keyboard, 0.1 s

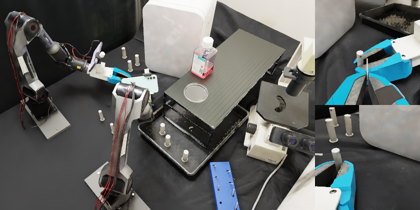R -78 885 829, -6 37 93, 100 1 7, 11. L -133 843 815, 92 39 -3, -3 -2 -100, 1. Camera 904, 0 79 62, 100 0 0

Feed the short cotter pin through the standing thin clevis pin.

R> x11 L> x1
